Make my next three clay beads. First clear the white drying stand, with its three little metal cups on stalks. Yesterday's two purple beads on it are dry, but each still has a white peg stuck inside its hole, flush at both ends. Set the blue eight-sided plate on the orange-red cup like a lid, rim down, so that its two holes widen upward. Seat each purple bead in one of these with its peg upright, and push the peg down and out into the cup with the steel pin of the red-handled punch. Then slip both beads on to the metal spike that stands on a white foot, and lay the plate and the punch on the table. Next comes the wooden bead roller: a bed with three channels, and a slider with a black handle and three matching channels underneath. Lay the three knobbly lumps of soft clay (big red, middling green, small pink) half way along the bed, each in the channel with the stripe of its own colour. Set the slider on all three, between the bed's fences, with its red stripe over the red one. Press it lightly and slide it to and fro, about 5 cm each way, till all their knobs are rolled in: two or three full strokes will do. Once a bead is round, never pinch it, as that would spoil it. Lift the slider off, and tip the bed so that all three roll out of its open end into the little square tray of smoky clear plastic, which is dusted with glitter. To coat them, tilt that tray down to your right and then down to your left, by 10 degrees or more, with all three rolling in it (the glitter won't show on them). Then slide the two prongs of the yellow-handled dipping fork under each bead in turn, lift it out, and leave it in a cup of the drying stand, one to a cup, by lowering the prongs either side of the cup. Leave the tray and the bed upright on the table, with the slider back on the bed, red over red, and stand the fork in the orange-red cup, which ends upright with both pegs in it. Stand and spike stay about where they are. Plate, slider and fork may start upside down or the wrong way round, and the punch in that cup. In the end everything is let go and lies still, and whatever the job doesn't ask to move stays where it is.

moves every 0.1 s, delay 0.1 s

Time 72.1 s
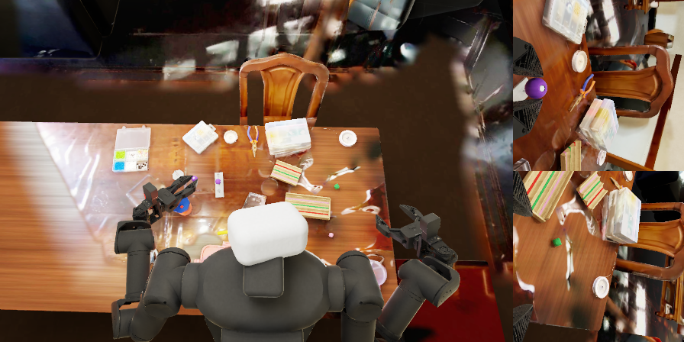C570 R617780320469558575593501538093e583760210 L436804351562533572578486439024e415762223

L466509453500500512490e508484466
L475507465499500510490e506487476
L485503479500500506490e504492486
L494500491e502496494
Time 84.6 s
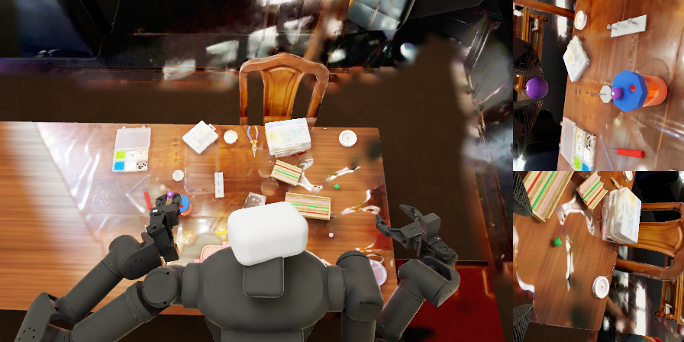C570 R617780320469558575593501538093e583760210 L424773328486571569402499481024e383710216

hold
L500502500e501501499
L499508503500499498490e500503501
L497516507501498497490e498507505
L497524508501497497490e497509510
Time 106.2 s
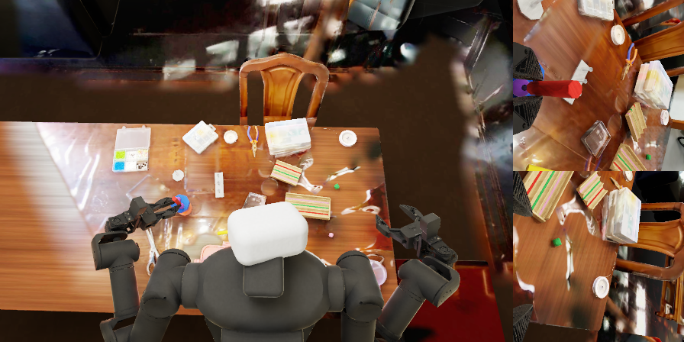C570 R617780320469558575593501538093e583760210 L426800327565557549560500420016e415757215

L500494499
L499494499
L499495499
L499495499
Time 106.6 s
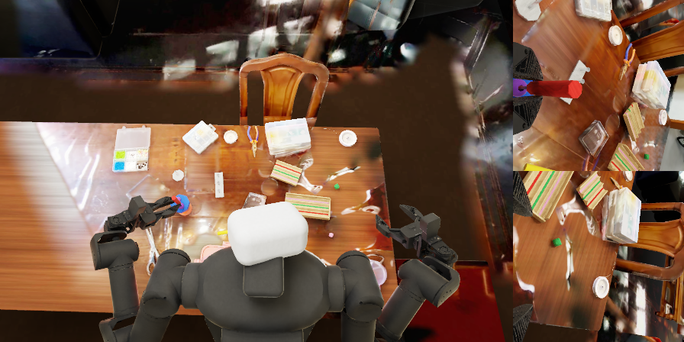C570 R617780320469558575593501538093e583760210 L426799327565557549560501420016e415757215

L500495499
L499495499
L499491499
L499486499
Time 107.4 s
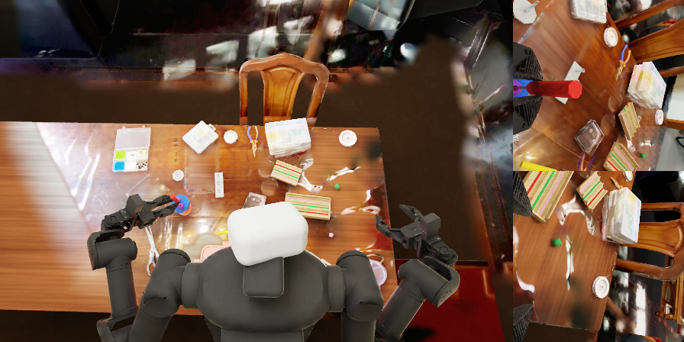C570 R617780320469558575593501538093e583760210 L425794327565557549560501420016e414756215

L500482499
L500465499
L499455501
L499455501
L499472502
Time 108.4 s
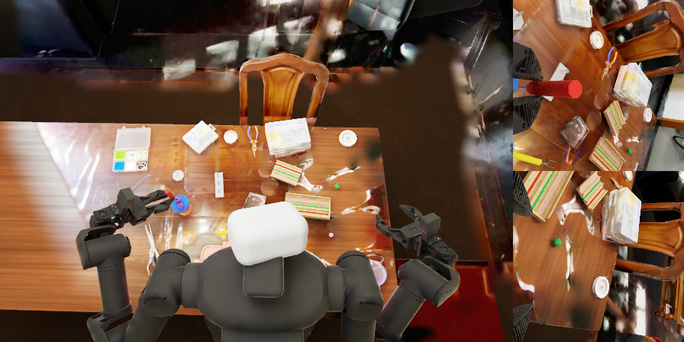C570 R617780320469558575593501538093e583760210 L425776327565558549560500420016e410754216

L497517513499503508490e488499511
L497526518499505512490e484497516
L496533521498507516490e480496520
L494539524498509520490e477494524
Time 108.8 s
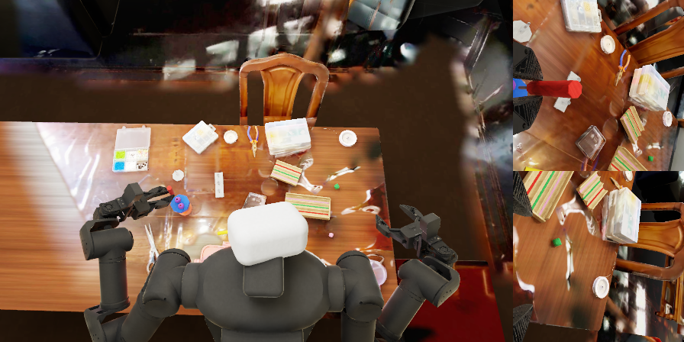C570 R617780320469558575593501538093e583760210 L422786334556569545555510417016e404753222

L492544524499511523490e475491526
L488548522498513527490e474487527
L483549519498515530490e473484530
L478547517499518532490e473481530
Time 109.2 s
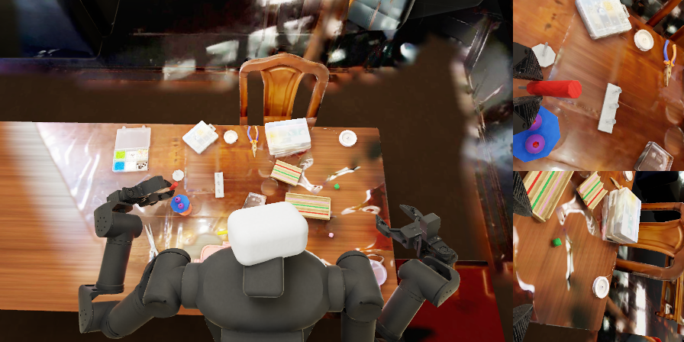C570 R617780320469558575593501538093e583760210 L416804344532587538533528410016e394748233

L471546512499520534490e475478529
L464542508498522535490e476476529
L459536504497523534490e479474527
L454530501497524533490e481472524
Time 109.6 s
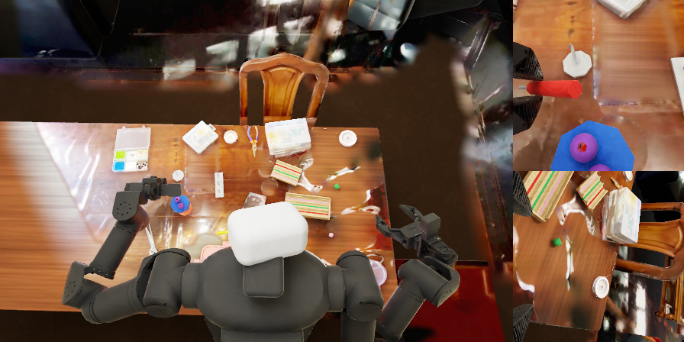C570 R617780320469558575593501538093e583760210 L401820350497594535488535407016e385739244

L451524497496524532490e483471521
L450519493495523530490e486472518
L451513491494521527490e488474515
L455509489494518523490e491476512
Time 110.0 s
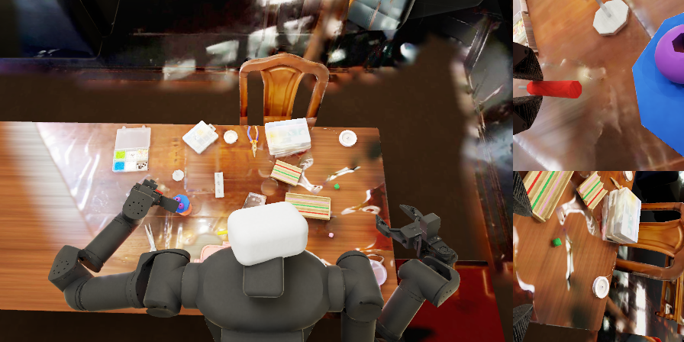C570 R617780320469558575593501538093e583760210 L380827349469587538447517417016e379729252

L461505490495515518490e493480509
L471503491495511513490e495485506
L482502494497507508490e497491503
L493501498499503503490e499496501
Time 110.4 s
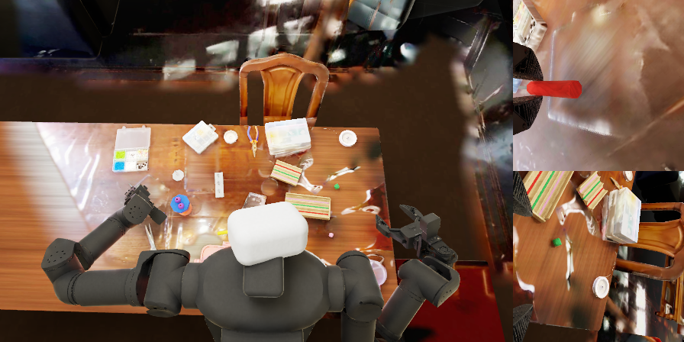C570 R617780320469558575593501538093e583760210 L368828347458582540432501427016e377722255

L498501498
L500501498
hold
hold
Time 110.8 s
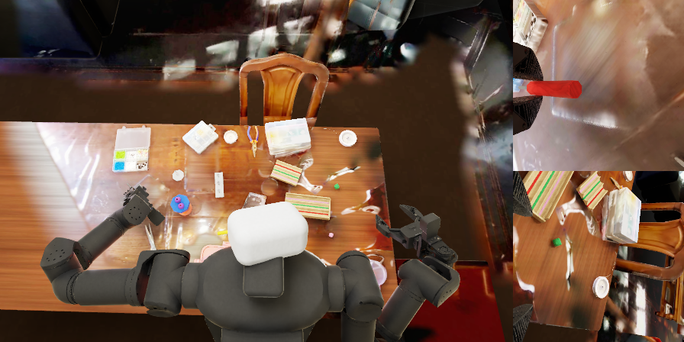C570 R617780320469558575593501538093e583760210 L368827347458582540432500427016e377722255

L501501499
L501501499
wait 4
L500508500e503509498
L500523500e508524496
L501528499e510528497
L502517499e506516498
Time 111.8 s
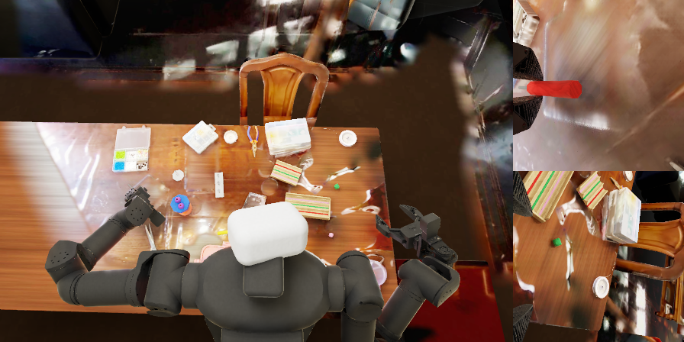C570 R617780320469558575593501538093e583760210 L368834346458582539431500427016e378726254

L500504501
L499499502
L499499502
L499499502
L499499502
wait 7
L500500500500500500519
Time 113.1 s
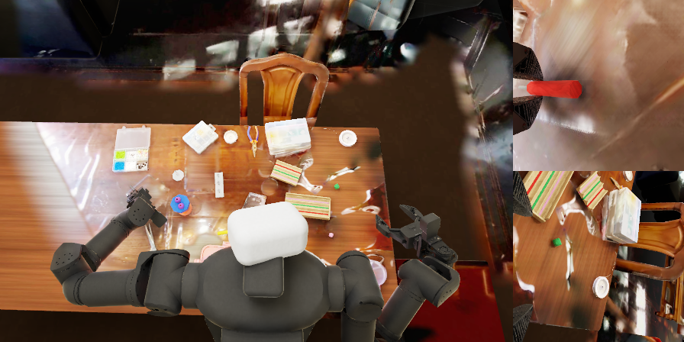C570 R617780320469558575593501538093e583760210 L368835346458582539432500427016e379729254

L500500500500500500519
L500500500500500500517
L500500500500500500507
hold
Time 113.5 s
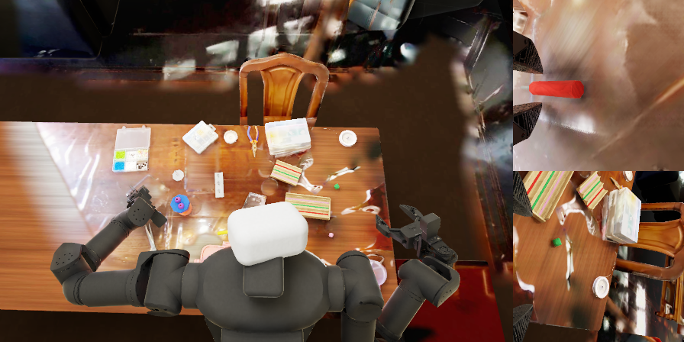C570 R617780320469558575593501538093e583760210 L368835346458582539432500427033e379729254

hold
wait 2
L502483498
L504467496
L508464496
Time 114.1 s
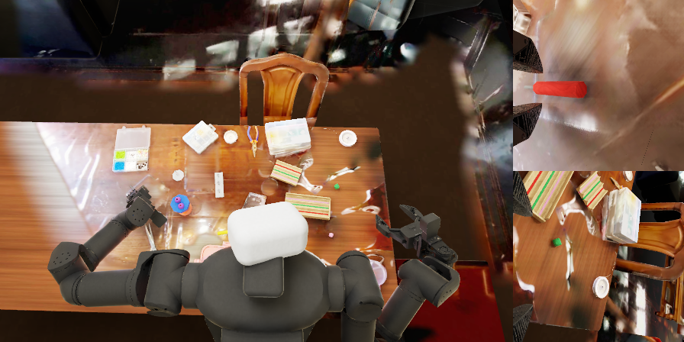C570 R617780320469558575593501538093e583760210 L369829346458582539433501426033e378724255

L513472495
L510487495
L504495498
L501501497
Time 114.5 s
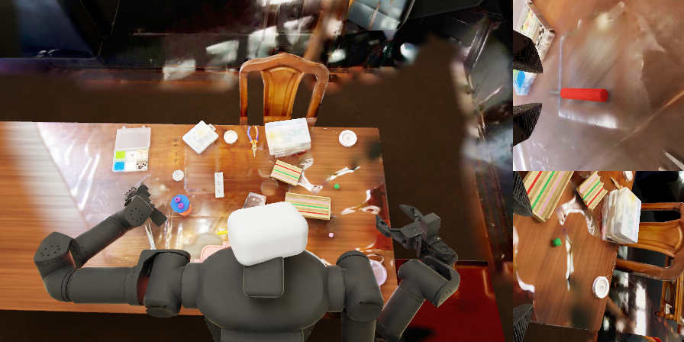C570 R617780320469558575593501538093e583760210 L372822345458582540432501427033e375714257

L500501498
L500501498
L500501498
L500501498
L500501498
L500501498
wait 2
L501500498499499499500e500500500
L505500496498495496500e500502499
L511499495497490492500e501506499
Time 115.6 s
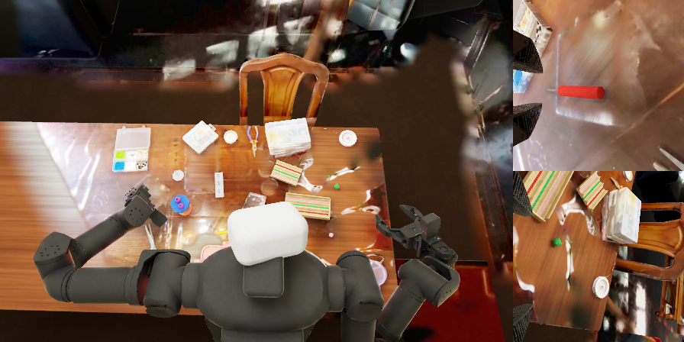C570 R617780320469558575593501538093e583760210 L372822343458583536434500425033e375715256

L520499494495486488500e502509498
L529496492493485485500e502511498
L539490493492485481500e503512497
L547484493491485478500e503513495
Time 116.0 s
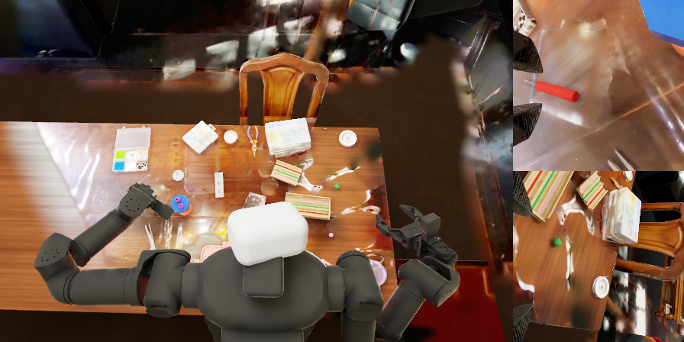C570 R617780320469558575593501538093e583760210 L381822338468593520450501413033e376718255

L552478492491487477500e504514495
L556471493491490476500e504513494
L555464493492493475500e504512494
L551460494493496476500e504512494
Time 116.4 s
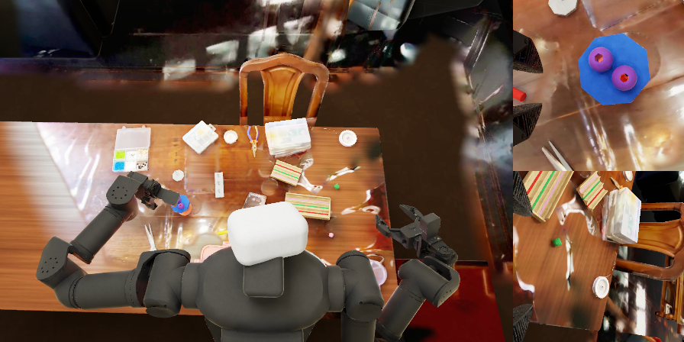C570 R617780320469558575593501538093e583760210 L406812331504600498467499406033e377723253

L543459495494498479500e504510495
L535462496496500483500e503509496
L525468498499500487500e502506496
L515480499500500492500e502504497
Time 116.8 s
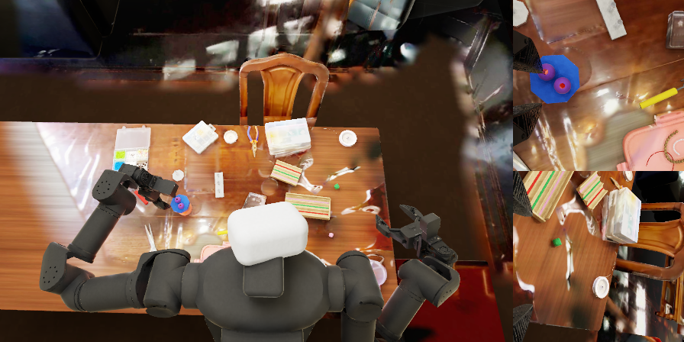C570 R617780320469558575593501538093e583760210 L421797327529595490468499405033e378726252

L505492499e501502499
L501498500
hold
hold
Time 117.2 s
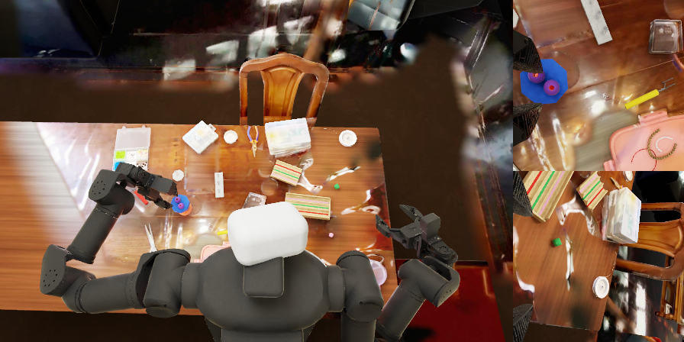C570 R617780320469558575593501538093e583760210 L422795327531594489468500405033e379727251

hold
L500508501e501502501
L500522501e502506502
L501527499e503507503
L501516498e502504502
L500504500
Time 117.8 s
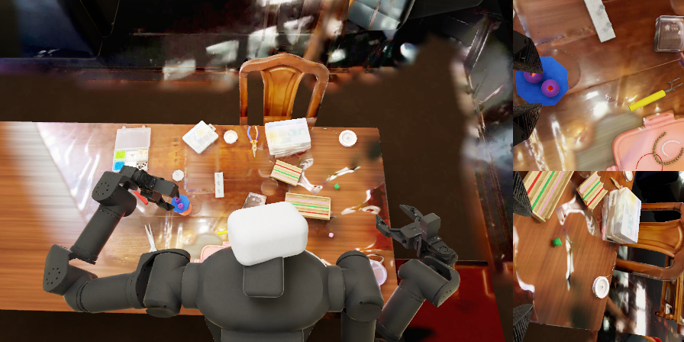C570 R617780320469558575593501538093e583760210 L422803327532594489468500405033e379729251

hold
hold
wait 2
L503510500e501503502
L510528497500501501500e504510503
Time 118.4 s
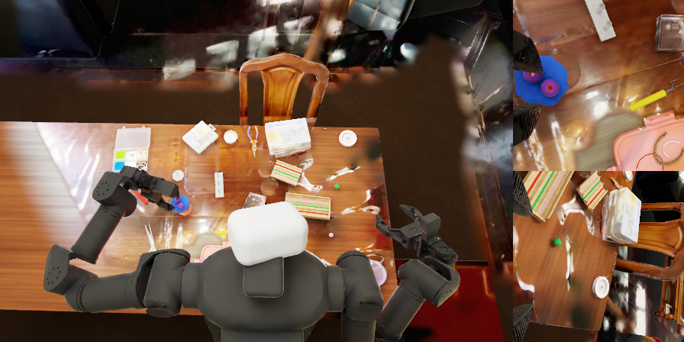C570 R617780320469558575593501538093e583760210 L422803327532594490468500405033e379729251

L513533494e505512503
L510519495e503508502
L502505499
hold
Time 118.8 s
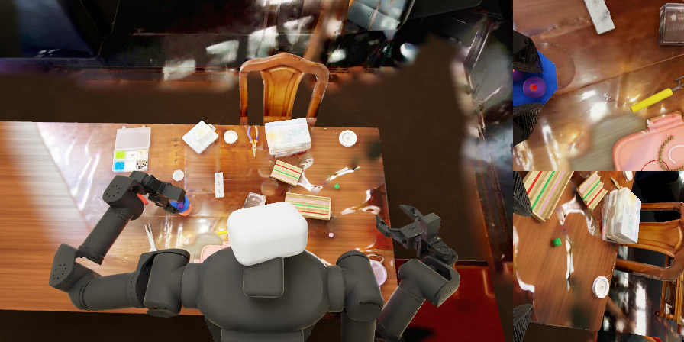C570 R617780320469558575593501538093e583760210 L426812326531594489467500406033e381732252

hold
hold
L500500500500500500466
L500500500500500500466
L500500500500500500475
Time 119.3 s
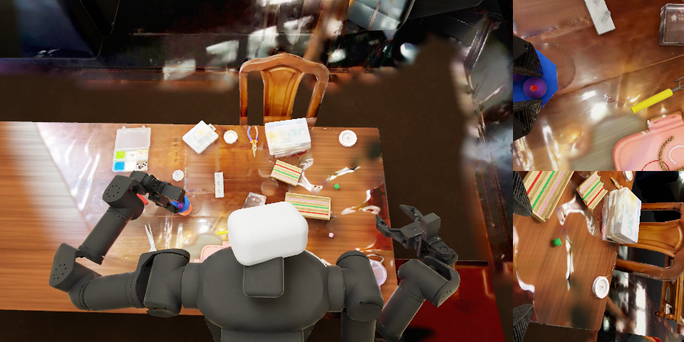C570 R617780320469558575593501538093e583760210 L426812326531594489467500406024e381732252

L500500500500500500477
L500500500500500500477
L500500500500500500477
L500485500
L500470500
L497466508
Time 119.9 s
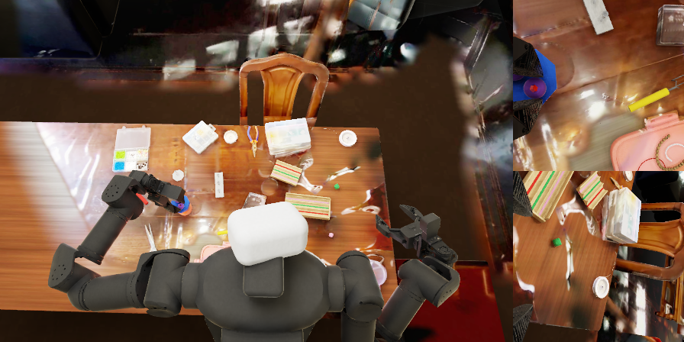C570 R617780320469558575593501538093e583760210 L426807326531594489467499405024e380731253

L495472513
L495474516
L494474516e493480514
L496485509e494483509
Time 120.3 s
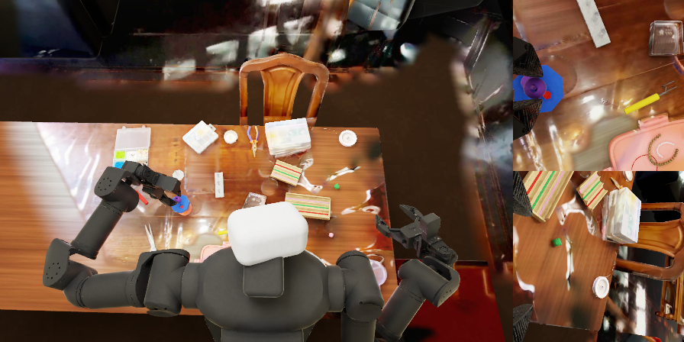C570 R617780320469558575593501538093e583760210 L425797330532594489467500406024e379727255

L496495503
hold
hold
L496503505500497500490e501504501
L485510521501488500490e506515504
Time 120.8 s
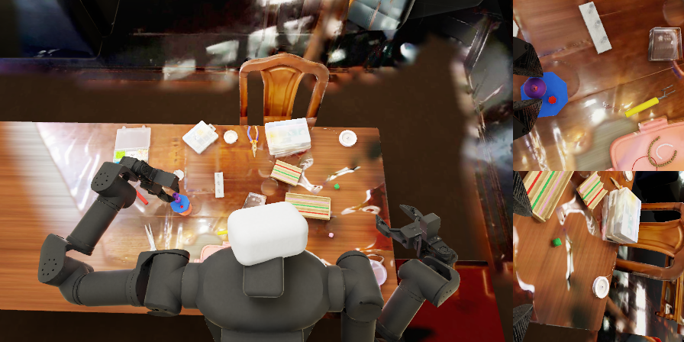C570 R617780320469558575593501538093e583760210 L423795332531595490468500405024e379726258

L473520540502478499490e512529510
L470529551501472498490e519538518
L476535555500471497490e525541529
L488536554498473497490e530538537
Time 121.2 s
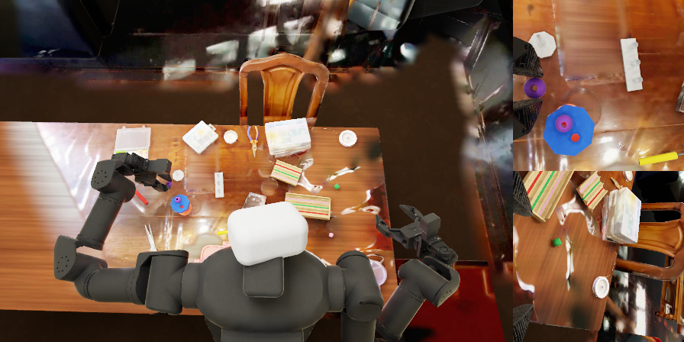C570 R617780320469558575593501538093e583760210 L413804348532595501499502400024e383735262

L500531549497478498490e531530541
L508522541497484498490e527520538
L509512527498491499490e518510526
L505504512499497499490e508504512
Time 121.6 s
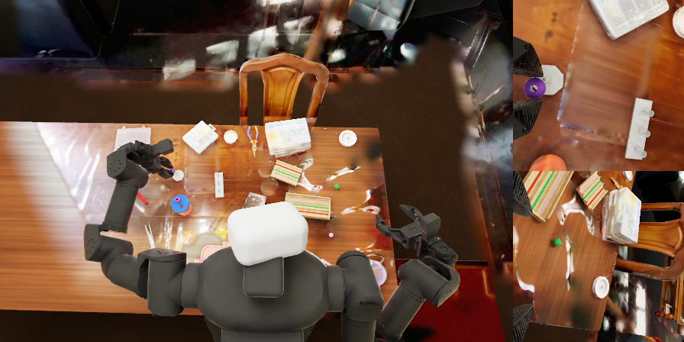C570 R617780320469558575593501538093e583760210 L412816367533594507528497404024e394746275

L502500503
hold
hold
hold
